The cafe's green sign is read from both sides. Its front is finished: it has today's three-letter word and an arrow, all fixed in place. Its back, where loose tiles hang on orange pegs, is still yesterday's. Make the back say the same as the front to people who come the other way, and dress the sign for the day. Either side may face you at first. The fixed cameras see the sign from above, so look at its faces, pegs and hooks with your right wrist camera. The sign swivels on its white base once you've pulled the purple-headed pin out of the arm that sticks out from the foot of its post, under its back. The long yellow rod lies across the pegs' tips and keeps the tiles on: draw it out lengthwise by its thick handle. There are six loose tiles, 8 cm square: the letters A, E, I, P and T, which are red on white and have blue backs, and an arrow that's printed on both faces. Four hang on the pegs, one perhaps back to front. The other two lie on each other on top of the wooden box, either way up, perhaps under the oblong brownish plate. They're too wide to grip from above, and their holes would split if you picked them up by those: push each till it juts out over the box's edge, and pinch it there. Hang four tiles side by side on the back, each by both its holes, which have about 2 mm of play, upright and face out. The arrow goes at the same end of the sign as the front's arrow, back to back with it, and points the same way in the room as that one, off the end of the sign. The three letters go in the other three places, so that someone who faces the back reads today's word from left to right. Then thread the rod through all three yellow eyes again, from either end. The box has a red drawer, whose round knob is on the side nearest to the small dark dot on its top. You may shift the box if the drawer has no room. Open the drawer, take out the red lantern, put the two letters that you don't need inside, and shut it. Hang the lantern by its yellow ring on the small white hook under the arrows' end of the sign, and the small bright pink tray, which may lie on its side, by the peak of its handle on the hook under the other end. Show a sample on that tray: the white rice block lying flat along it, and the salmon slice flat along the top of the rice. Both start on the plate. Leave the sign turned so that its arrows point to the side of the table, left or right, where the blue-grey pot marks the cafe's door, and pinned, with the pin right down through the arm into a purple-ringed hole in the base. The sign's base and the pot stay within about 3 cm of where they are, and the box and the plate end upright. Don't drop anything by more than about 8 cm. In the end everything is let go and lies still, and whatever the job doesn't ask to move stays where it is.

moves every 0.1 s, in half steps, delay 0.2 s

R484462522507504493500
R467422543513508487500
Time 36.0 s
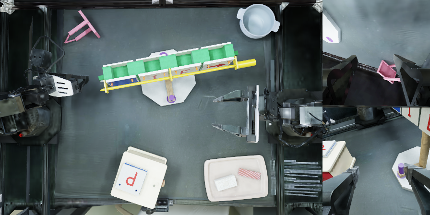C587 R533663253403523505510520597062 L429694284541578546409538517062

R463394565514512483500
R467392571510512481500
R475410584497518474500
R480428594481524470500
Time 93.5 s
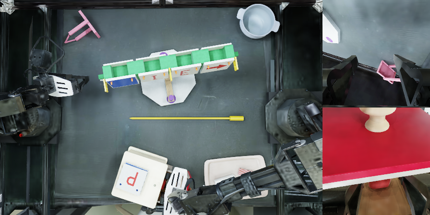C587 R499708189473596491475484404041 L429694284541579546409538517062

hold
R501500506
R501502506
R502500504
R501500506500500498460
R501502506500500498460
R502502504500500500469
R502502504500502500469
R499500506500502498469
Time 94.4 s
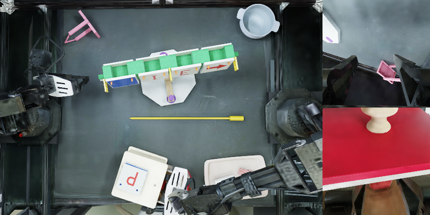C587 R499708189473596491476484404031 L429694284541579546409538517062

R500500500500500500490
R500500500
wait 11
R504498500502504498490
R508494503506506497490
R512492501507506495490
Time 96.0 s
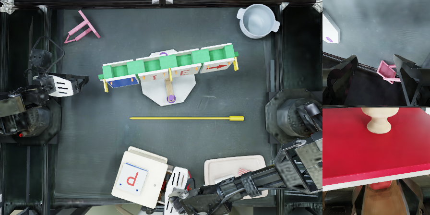C587 R499708189473596491475484404031 L429694284541579546409538517062

R512492497507504495490
R511492495507502495490
R511492493506502497490
R511494493506502497490
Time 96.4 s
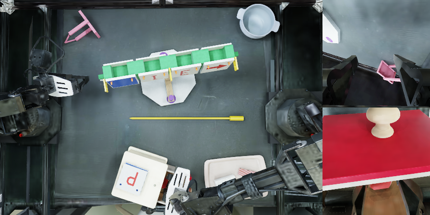C587 R502708190477597496472489405031 L429694284541579546409538517062

R513496491506500497490
R511494491506500497490
R511496493506500497490
R511496493506500497490
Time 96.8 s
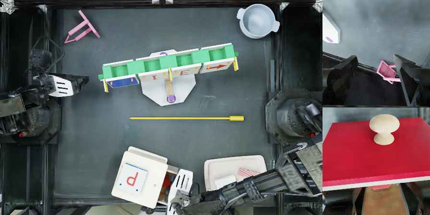C587 R504708190480598500470494405030 L429694284541579546409538517062

R513498493506502497490
R507498491
R503500490
R499500492
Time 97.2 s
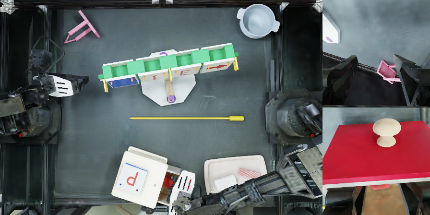C587 R506707191482598504469498405030 L429694284541579546409538517062

R501502490
R501502490
R499502492
R499502492
R499502492
R499502492
R499502492
R501502494
R500502496
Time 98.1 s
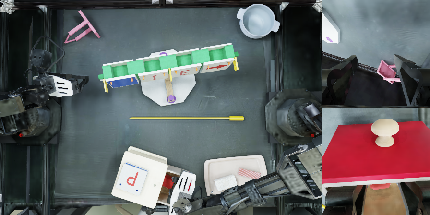C587 R507707190482598504469499405030 L429694284541579546409538517062

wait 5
R500504500500500498490
R500506500503498494490
R500506500500500496514
R500502500500500498514
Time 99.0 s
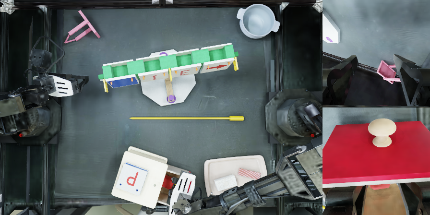C587 R506707190482598505469499405030 L429694284541579546409538517062

R500502502500500498512
hold
hold
hold
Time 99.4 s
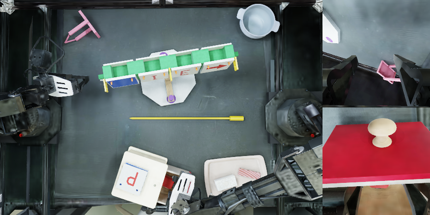C587 R506708190484599505469500405043 L429694284541579546409538517062

hold
hold
hold
hold
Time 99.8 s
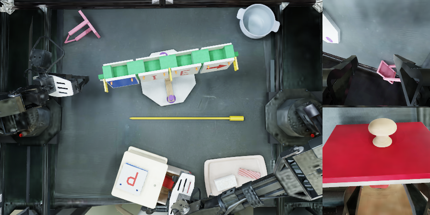C587 R507708190485599505469500405043 L429694284541579546409538517062

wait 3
R496502504
R491502505498502496500
R487500507
R485500507498504496500
R485502507
R487502507498504496500
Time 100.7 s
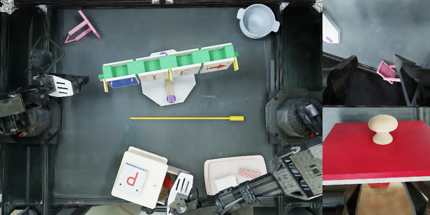C587 R506708189486599505469500405043 L429694284541579546409538517062

R489504507
R489504507
R491504505
R495502506
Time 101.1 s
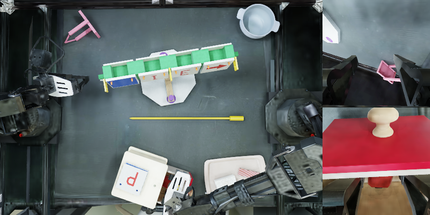C587 R504709190489599504468500405043 L429694284541579546409538517062

R497502506
R498502504
R498502504
R498502504
R500502504
R500502504
R500502504
R500502504
R500502504
R500502504
R500502504
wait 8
R502500502498500498460
R500502502498500498460
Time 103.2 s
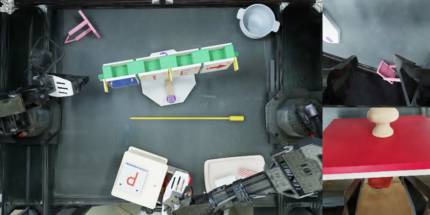C587 R503709190489599504468500405043 L429694284541579546409538516062

R500500500500500500464
R502500500500500500464
R500500500500500500464
hold
